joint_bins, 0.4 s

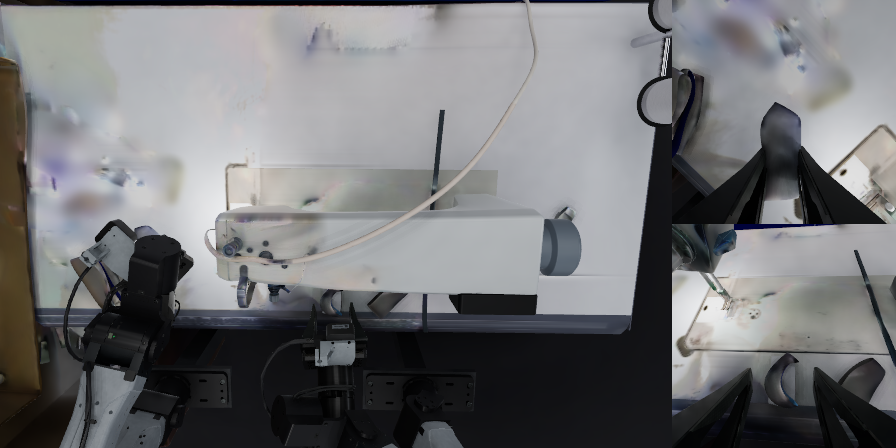R joints 73 64 22 -23 46 61, 177 -69 71, 77 6 -64, 5 -100 -4, 61. L joints -13 84 51 -44 -20 -58, 288 220 78, 28 28 -92, 73 -69 1, 30. Camera 480 -88 857, -19 2 -98, 0 -100 -2

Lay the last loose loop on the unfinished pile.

76 56 115 90 90 77 134 96 84 113 111 125 147 72
